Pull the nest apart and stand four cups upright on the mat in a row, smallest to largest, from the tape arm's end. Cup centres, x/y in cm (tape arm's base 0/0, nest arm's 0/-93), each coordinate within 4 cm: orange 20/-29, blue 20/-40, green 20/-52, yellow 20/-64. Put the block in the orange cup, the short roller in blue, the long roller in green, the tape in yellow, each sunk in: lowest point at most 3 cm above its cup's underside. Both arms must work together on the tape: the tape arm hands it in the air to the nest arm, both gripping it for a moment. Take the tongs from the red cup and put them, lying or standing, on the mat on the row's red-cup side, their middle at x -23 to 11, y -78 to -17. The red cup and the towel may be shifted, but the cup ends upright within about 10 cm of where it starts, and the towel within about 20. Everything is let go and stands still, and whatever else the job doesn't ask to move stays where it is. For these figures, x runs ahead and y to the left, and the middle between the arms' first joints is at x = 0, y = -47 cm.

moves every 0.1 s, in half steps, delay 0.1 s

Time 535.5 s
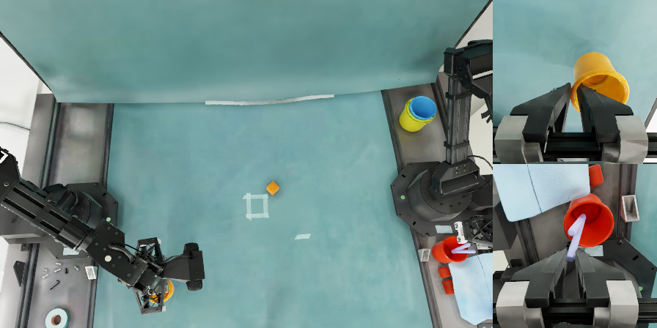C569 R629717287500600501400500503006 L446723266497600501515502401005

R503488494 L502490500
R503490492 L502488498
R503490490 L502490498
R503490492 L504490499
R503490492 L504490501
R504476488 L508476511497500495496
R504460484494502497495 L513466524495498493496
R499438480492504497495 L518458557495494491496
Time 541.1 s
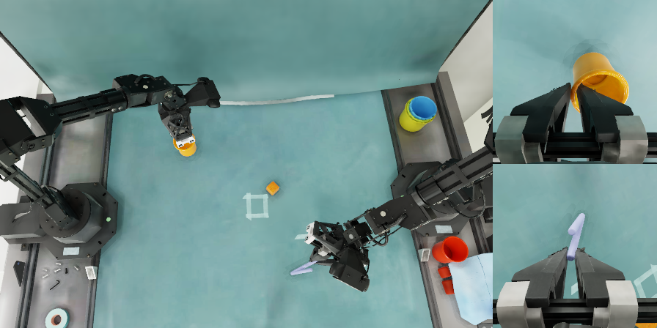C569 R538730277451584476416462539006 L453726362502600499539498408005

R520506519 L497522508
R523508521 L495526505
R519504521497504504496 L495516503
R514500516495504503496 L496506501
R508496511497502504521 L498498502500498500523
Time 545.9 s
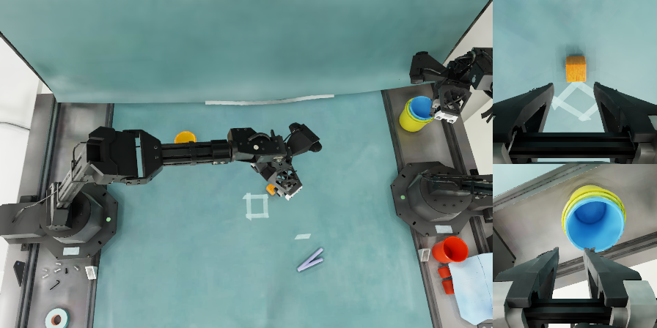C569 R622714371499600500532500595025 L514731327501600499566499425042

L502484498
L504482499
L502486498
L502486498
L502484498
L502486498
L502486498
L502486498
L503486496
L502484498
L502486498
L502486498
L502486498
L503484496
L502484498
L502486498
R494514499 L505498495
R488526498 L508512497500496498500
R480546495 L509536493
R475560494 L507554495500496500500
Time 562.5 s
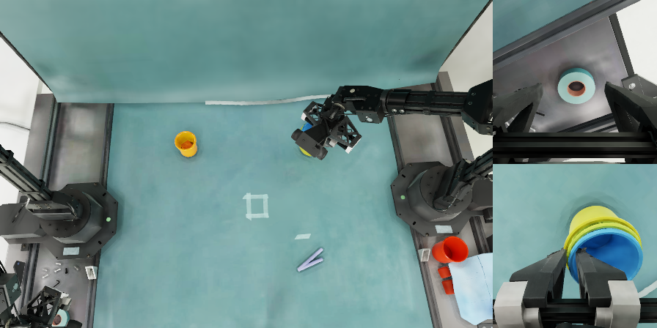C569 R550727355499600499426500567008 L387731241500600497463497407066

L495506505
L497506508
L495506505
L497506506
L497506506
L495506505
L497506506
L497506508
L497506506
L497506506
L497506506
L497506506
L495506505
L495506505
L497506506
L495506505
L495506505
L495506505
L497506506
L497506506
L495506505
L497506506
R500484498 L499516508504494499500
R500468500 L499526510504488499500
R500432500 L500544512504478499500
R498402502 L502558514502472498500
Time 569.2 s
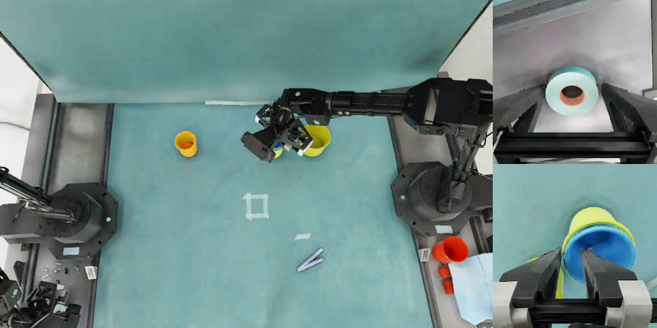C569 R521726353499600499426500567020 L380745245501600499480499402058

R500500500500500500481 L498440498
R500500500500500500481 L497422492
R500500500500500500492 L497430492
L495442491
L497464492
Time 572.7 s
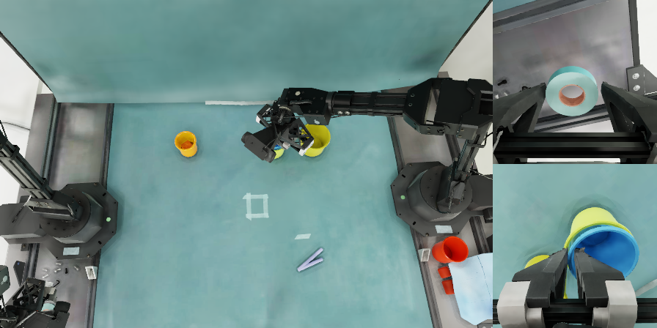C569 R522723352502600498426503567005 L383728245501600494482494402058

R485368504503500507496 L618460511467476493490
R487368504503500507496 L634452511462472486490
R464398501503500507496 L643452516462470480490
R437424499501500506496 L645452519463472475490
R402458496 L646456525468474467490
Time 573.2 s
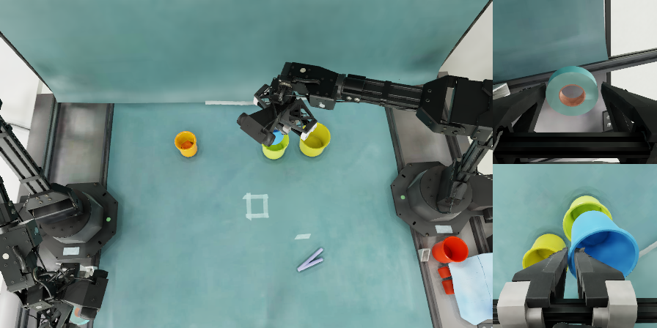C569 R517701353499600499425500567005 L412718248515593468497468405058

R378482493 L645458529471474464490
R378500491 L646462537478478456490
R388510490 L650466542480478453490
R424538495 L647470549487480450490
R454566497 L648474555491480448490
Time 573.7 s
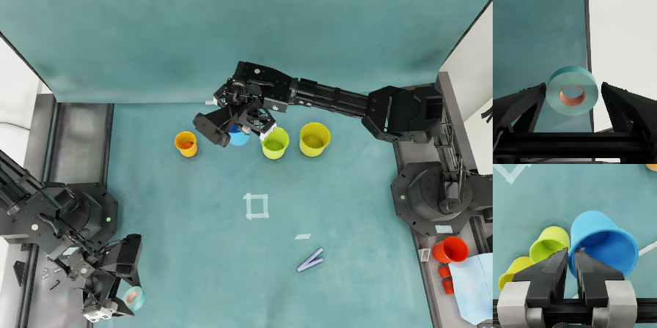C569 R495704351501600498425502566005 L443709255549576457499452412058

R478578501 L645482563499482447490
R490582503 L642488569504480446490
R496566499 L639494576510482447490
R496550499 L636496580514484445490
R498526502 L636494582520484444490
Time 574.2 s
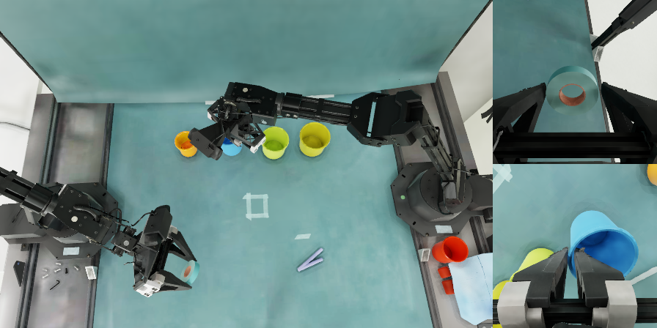C569 R492720351499600498425501566005 L474708270580551468492457410058

R498510500 L636488580522484445490
L640486581524484445490
L639486585526484445490
L630486581527484449490
R498494500 L619484575527484453490
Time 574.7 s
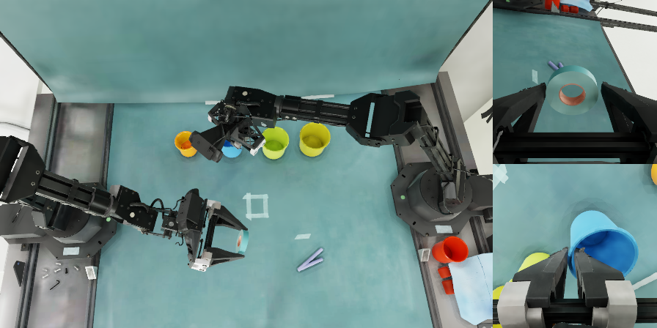C569 R492721351499600498425501566005 L499707285595525483489478403058

R498496502 L600484563524486461490
R498496500 L585484557521488465490
R498496502 L564484546516490472490
R498496502 L547482537513492478490
L529484524508494487490
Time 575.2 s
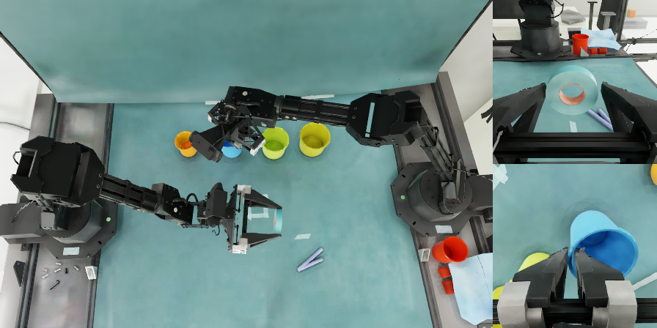C569 R492721351499600498425501566005 L518707296600504493493497400058

L514486516503496492490
R498496500 L506484513501498494490
L506484513501498494490
R498496500 L507484511501498494490
R498496500 L505486511501496494490
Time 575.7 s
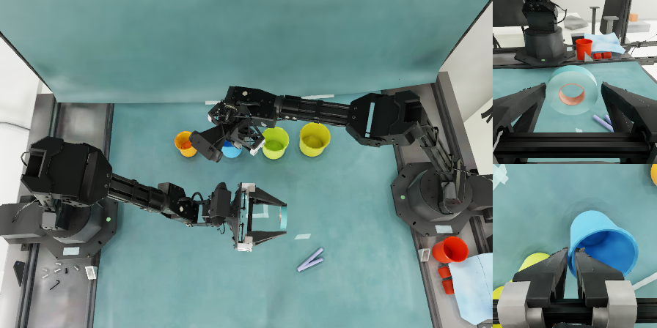C569 R492721351499600498425501566005 L520707297600501494494500400058

R498496500 L504486513501496494490
R500496502 L505486511
R500496502 L503486508
R498496500 L505484509
R498496500 L503486508
L503484507
L505484509
R498496500 L503486508
R498496500 L503486508
R498496502 L505486511
L503486508
R500496502 L503486508
R498496500 L503486508
R498496500 L503484508
R500496502 L503486508
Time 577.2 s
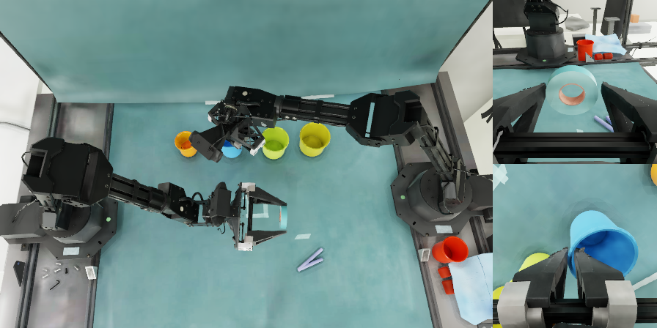C569 R492721351499600498425501566005 L520707297600501494494500400058

L503486508
R500496502 L503488507
R498494500 L503490505
R498496500 L502494502
R498496502 L502492502
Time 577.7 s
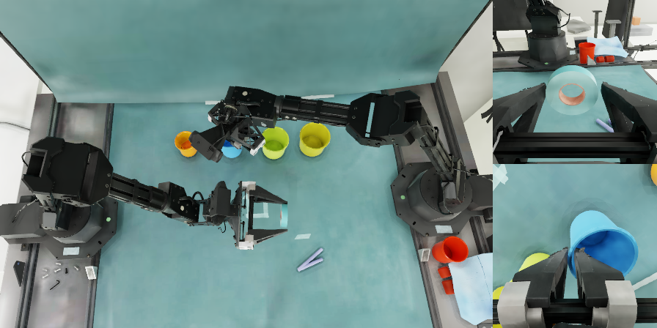C569 R492721351499600498425500567005 L521706298600499495495500400058

L500494502
R498496500
R497508504 L502494500
R497520504 L500496502
R497528508 L500496502
R499532508 L500496502
R501524506 L500496502
R505516507 L502494502
R505510505500500498523 L500496502
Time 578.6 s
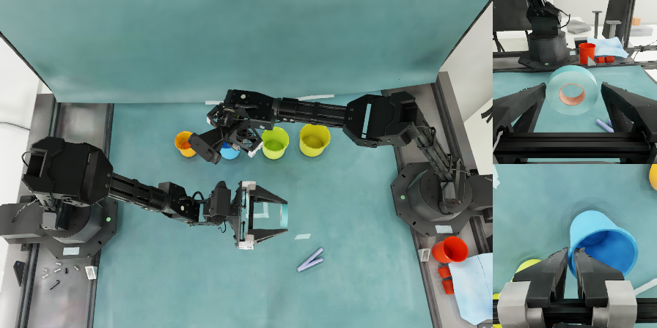C569 R490725352498600499425499567005 L521706298600499495495500400058

R503506505500502498523 L500494500
R505504505500500498517
R505508505 L500494500
R505508505 L500496500
R505506505
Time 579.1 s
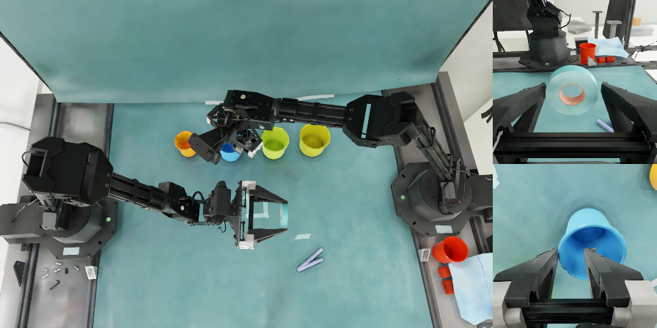C569 R490725352498600499425499567027 L521706298600499495495500400058

R505506505 L500496500
R506488503 L500496500
R506474501
R506436501
R502404498 L500496500
R524382489501498506500 L500494500
R546370478503494508500
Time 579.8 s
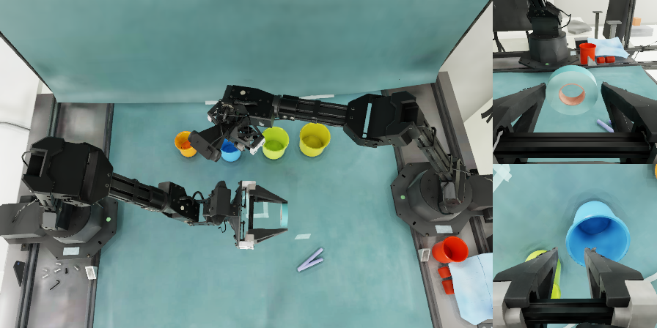C569 R493716351502600498425503566027 L521706298600499495495500400058

R578378465501490506500
R602394454501486504500
R613404447502484502500
R615408446502482502500
R603414430500474502506
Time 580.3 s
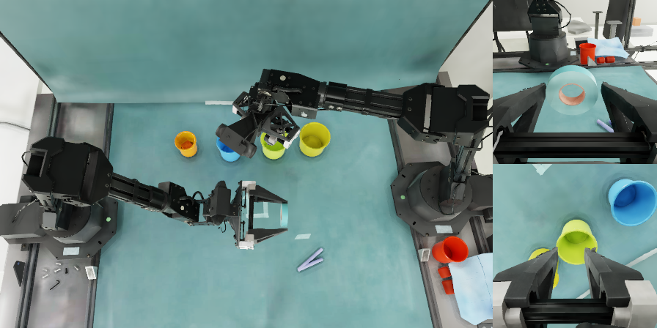C569 R511696343500600499421500561027 L521706298600499495495500400058

R593422414500468502506
R559440387500456502505
R531454369500448500500
R500472361500446498500
R481482362500448498500
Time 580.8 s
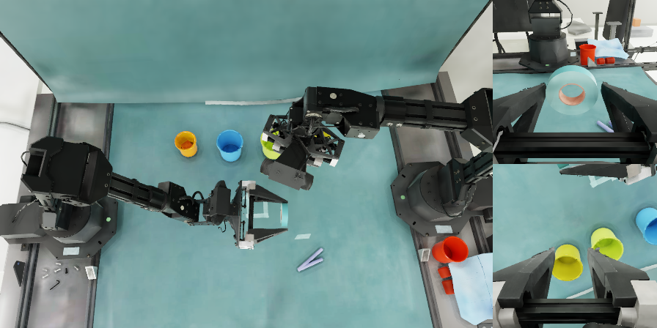C569 R525682321499600499406499535034 L521705298600499495495500400058

R470496383500456500500
R468510398500462500500
R475534432500474500500
R482556457500484500500
R489558478500492500500
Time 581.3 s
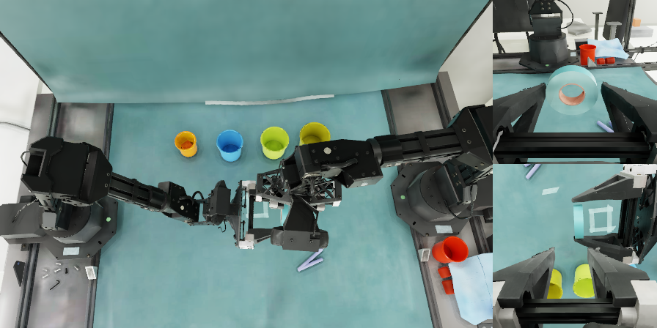C569 R521683298498600499400498506034 L521705298600499495495500400058

R497556493
R498538498
R500524498
R500516498
R501512496
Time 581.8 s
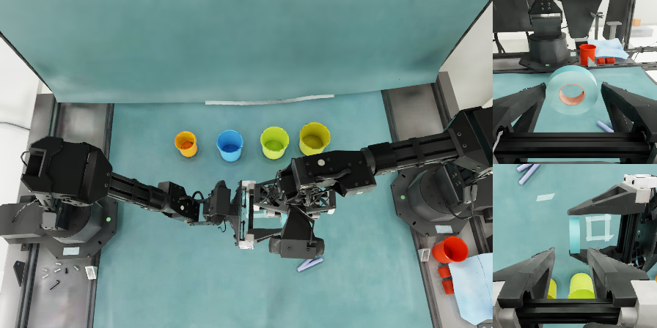C569 R520689297498600498400498505034 L521705298600499495495500400058

R500510498
R500512498
R500512498
R500512498
R500512498
R500512498
R500512498
R500512498
R500510498
R500510498
R500510498
R501510496
R500508498
R500506498
R503508496
R500508498
R500508498
R500508498
R500508498
R500508498
R500504498
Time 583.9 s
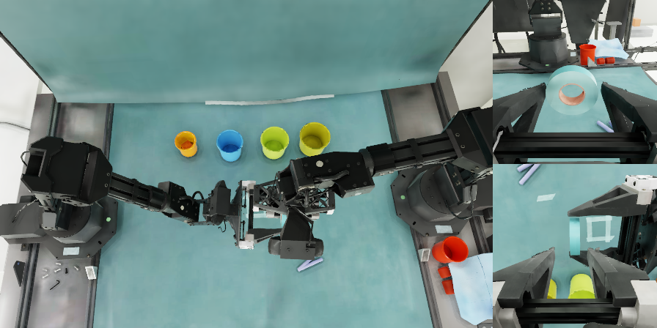C569 R520690297499600499400499505034 L521705298600499495495500400058

R500504498
R500504498
R498518502
R495532507
R495550509
R497562510
R497556508
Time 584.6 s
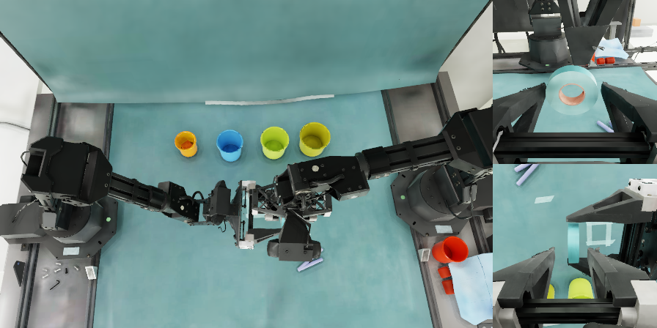C569 R519697297499600499400499503034 L521705298600499495495500400058

R497544508
R499526508
R499512508
R499504508
R499504508
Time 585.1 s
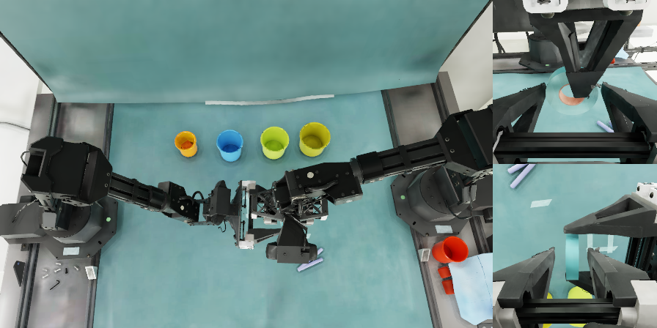C569 R519702297499600499400499503034 L521705298600499495495500400058

R499506508500502498467
R499502508500502498467
R499502508500502498480
R499502508500502500489
R499502508500502500489
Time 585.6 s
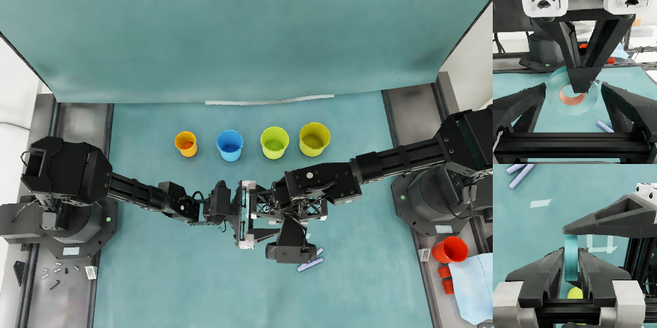C569 R519702297499600499400499503013 L521705299600499495495500400058

R499502508500502500489
R501502508
R501502508
R501502508
R501502508
R501502508
R501502508
R501502510
R501502508
R501502508
R501502508
R501500508
R501502508
R501502508
R501502508
R501502508
R501502508
R501502508
R499500508
R501500508
R501500508
R501502508
R501502508
R501502508
R501502508
R499500506
R499500506
R499500506
R501502506 L500502498500502500514
R501500506 L500500500500500500509
R499500506 L500500500500500500508
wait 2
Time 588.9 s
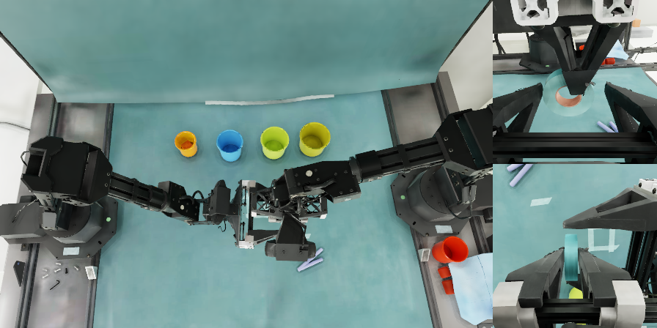C569 R519703298499600499400500504013 L521705299600498495495500400066

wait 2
R516498498 L482504501
R531496498 L465500503
R558492504500502502490 L425496503
R573486510500506502490 L398488504
R568486546500518502490 L372474506
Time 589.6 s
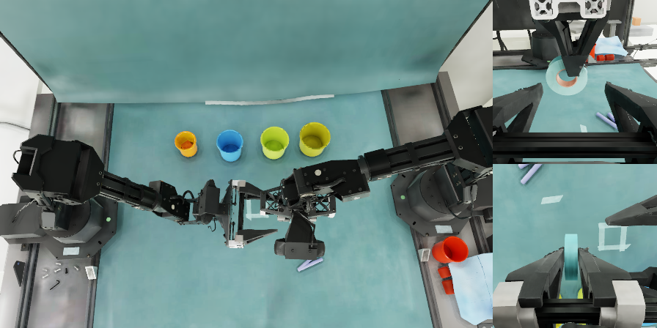C569 R526704299501600499400501505013 L513705299600499495495500400066

R555488579500528502490 L356464504
R542488617499542504490 L358454506
R537490637499550504490 L366454505
R537490641500554502490 L386462504
R539492641500556502490 L402474504
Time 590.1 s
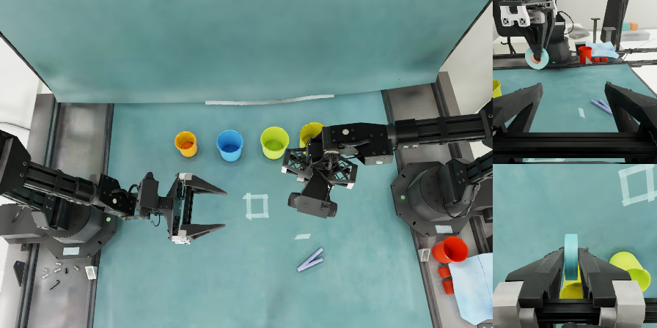C569 R537702321500600499405500531013 L484694300600496495495500400066

R539492637500556500490 L429488504499500506500
R536492632500554502490 L449498503501500506500
R532500618500548502490 L471508502501500508500
R524506604500540502490 L488514502501500506500
R512530570500526500490 L497518504499500506500
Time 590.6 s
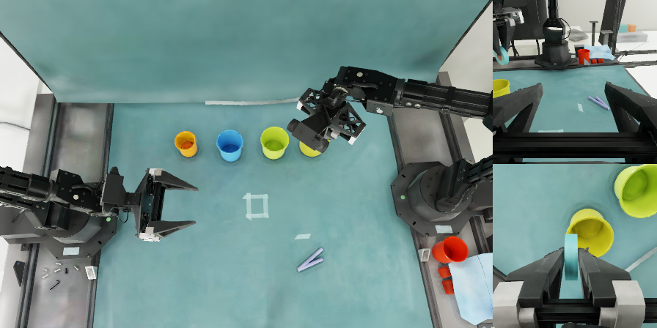C569 R546702353499600499426500568013 L471688300600496495495500400066

R503550547500518502490 L499516504
R497552520500508502490 L499518504499498506500
R497548506 L501518506501498506500
R498530498 L499520504501498506500
R499516496 L500518502501500506500
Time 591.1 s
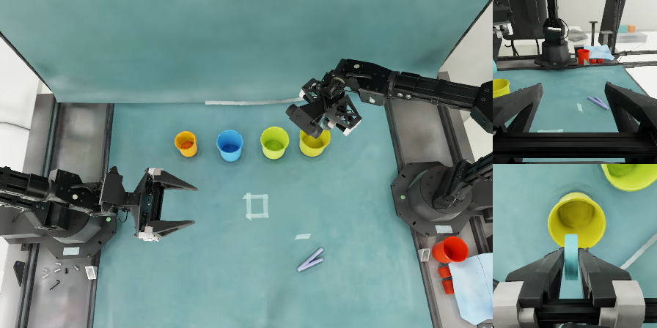C569 R547710359498600500431499573013 L471688300600496495495500400066

R499508496 L500518502501500506500
R499506496 L500518502499500506500
R500506498 L501518504499498506500
R498504498 L501518504499498506500
L501518504501498506500
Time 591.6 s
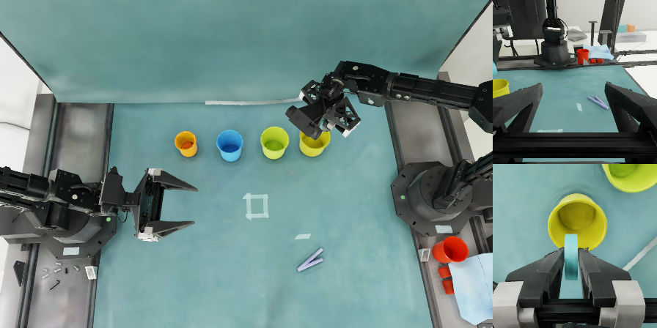C569 R547711359498600499431499573013 L471688300600496494494500400066

L501518504501498506500
L499518504501500506500
L500518502501500506500
L500518502501500506500
L501518504499498506500
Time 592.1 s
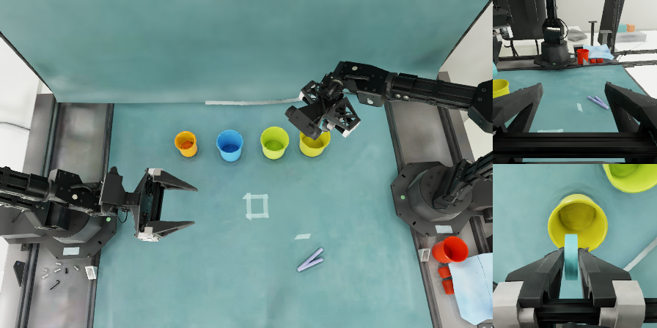C569 R547711359499600499432500573013 L471688300600496494494500400066

L501518504499498506500
L501518504499498506500
L500518502499500506500
L502518502501500506500
L500518502501500506500
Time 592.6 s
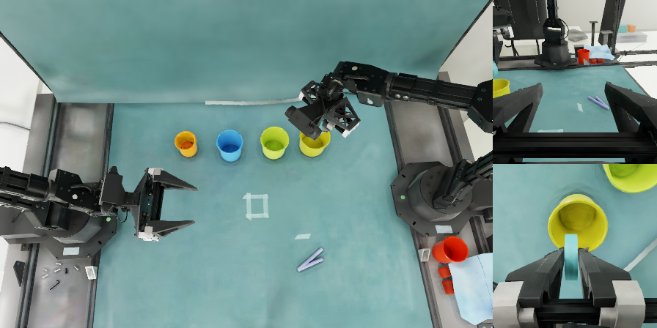C569 R547712359499600499432500573013 L471688300600496494494500400066

L501518504499498506500
L501518504499498506500
L501516504499498506500
L500516502499500506500
L500518502501500506500
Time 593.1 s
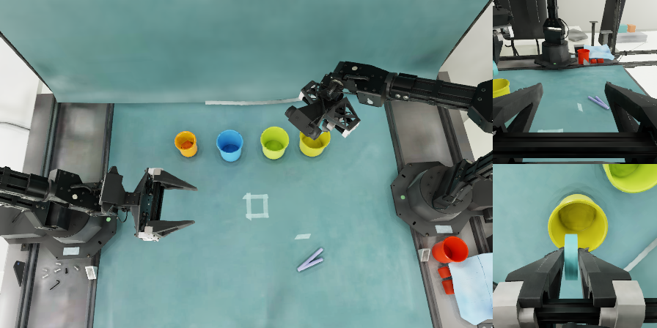C569 R547712359499600499432500573013 L471688300600496495495500400066

L500518502501500506500
L501518504501498506500
L501518504499498506500
L501518504499498506500
L502518502499498506500
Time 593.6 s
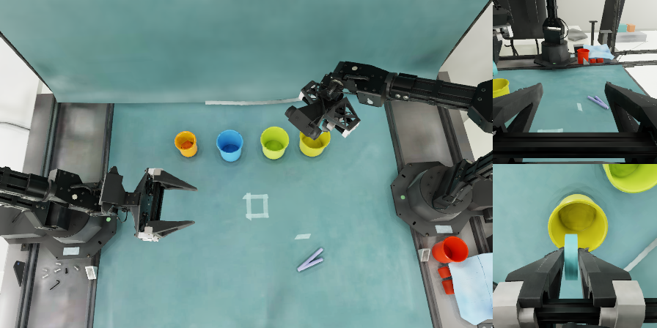C569 R547712359499600499432500573013 L471688300600496494494500400066

L500516502
L500518500501500506500
L502516498
L500518500501500506500
R495512503 L500516500
R491524505 L500516498
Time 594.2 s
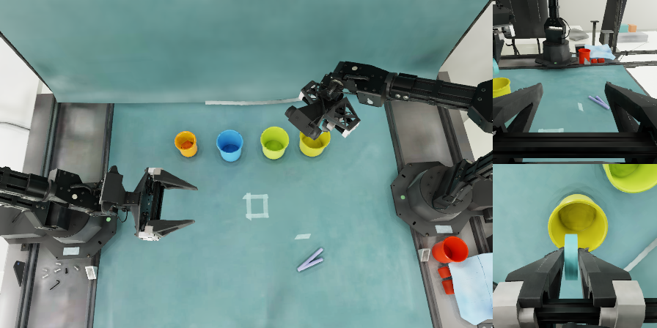C569 R546712359498600499432500573013 L471688301600496495495499400066

R491542505 L500516500
R493556503 L502516500
R500562500 L500516498
R505564497 L500518500501500506500
R509562495 L500518500501500506500
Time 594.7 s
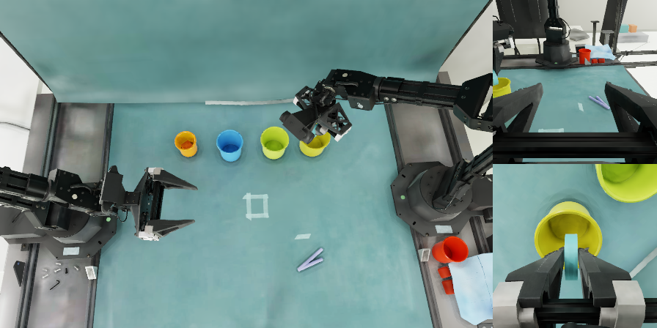C569 R544721360497600500432498573013 L471688301600496496496499400066

R509562495 L502516498
R509552495 L500518500501500506500
R509542495 L500516500
R509526495 L500516500
R509516495 L500518498503502507500
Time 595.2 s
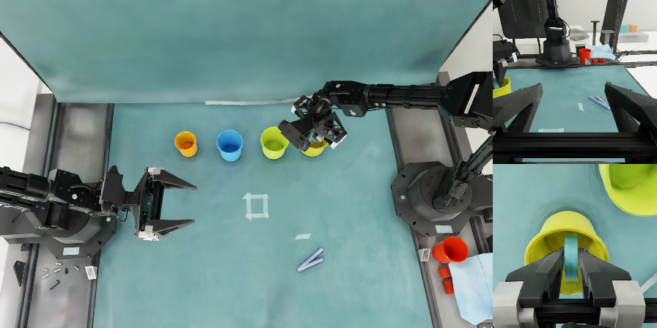C569 R543731360497600500432498573013 L471688301600496496496499400066

R509508495499500496514 L500516500
R511508493499500496514 L500516500
R509506493498498498511 L502516502
R509506495 L501516504
R509504495 L501518504
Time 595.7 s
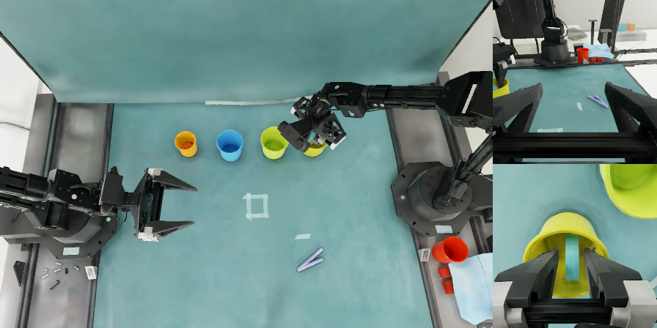C569 R543732360498600500432499574026 L471688300600497494494500400066

R509504495 L502516502
R509504495 L502516502
R509486495 L502516502
R511468493 L501516504
R509432493 L501516504
R505400495 L502518502
R508400475502506500500 L501516504
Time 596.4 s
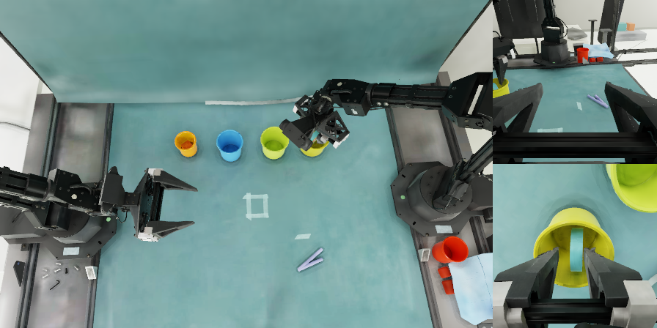C569 R545724359500600498432501573026 L471688300600497494494500400066

R512410455502514500500 L501516504
R520442414503522496500 L502516502
R529462385501528494500 L502518502
R538480360501528492500 L502516502
R545488353501528490500 L501516504
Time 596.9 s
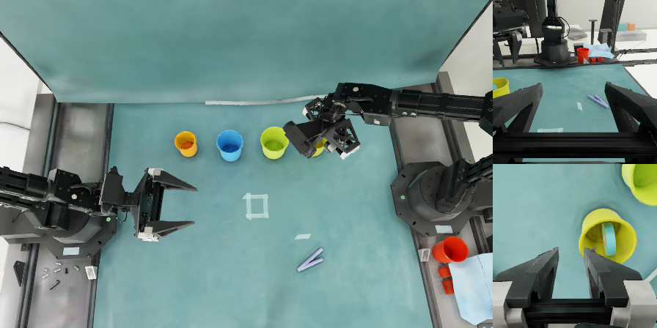C569 R549712340502600498448503585026 L471688300600497494494500400066

R547490351506522489505 L502518502
R549490351508518489505 L501516504
R555494354510516489505 L502516502
R561496357511514492500 L502516502
R572500365515514492500 L501516504
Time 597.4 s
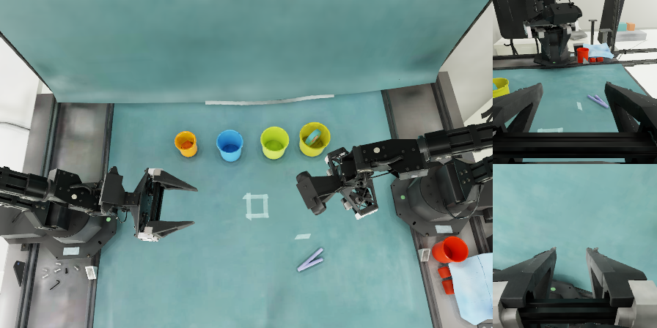C569 R558709305509600501465502594032 L471688300600497494494500400066

R579504370517514494500 L501516504
R592508378519514497500 L501516504
R599512385520514501500 L501516504
R609518398521512505505 L502516502
R616522407523512507505 L501518504
